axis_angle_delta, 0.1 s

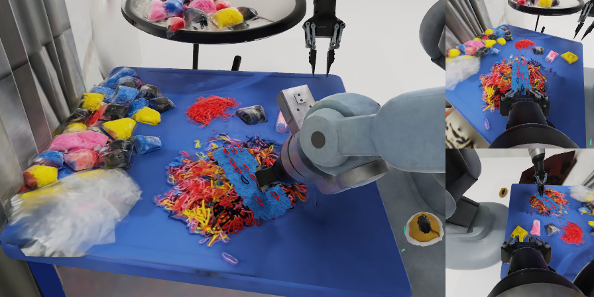R 246 -150 85, 0 57 -82, 100 0 0, 29. L 378 173 29, 25 -52 -82, -89 -45 1, 14. Camera 420 707 558, 4 -77 -64, -100 -6 1

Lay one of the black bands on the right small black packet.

right position: 0.0 0.0 0.0; gripper: 3.0
left position: 0.3 -0.3 -0.6; rotation: 0.90 -0.44 0.02 0.3; gripper: 1.6
